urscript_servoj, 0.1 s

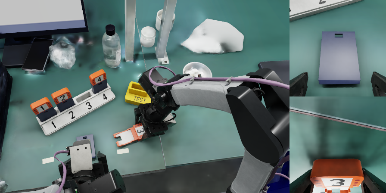R joints 29 109 61 -35 -22 106, 267 -91 18, -9 38 -92, -97 -24 0, 54. L joints -74 96 33 -10 -48 -70, 194 92 33, 77 2 -64, 6 -100 3, 75. Camera -1 -1 707, 49 -15 -86, -16 -98 8
servoj([0.5056, 1.9046, 1.0588, -0.6131, -0.3896, 1.8528]) # right
rq_move(101) # right
servoj([-1.2838, 1.6716, 0.5681, -0.1731, -0.8315, -1.2243]) # left
rq_move(43) # left

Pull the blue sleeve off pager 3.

servoj([0.4992, 1.8915, 1.0515, -0.6233, -0.3910, 1.8391]) # right
rq_move(40) # right
rq_move(42) # left
